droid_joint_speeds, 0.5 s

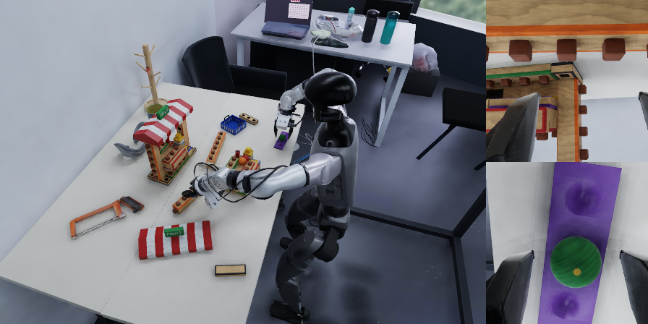R joints -77 -95 103 1 29 -9 51, 203 -270 30, -1 27 -96, 100 2 -1, 49. L joints -95 59 -103 30 73 -21 2, 436 179 75, 68 -22 -70, 30 95 0, 57. Camera 13 864 972, 23 -68 -70, -95 -31 0

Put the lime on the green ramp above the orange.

[0.01, 0.01, 0.01, 0.01, 0.02, 0.00, -0.01, 0.43, 0.00, 0.00, 0.00, 0.00, 0.00, 0.00, 0.00, 0.30]
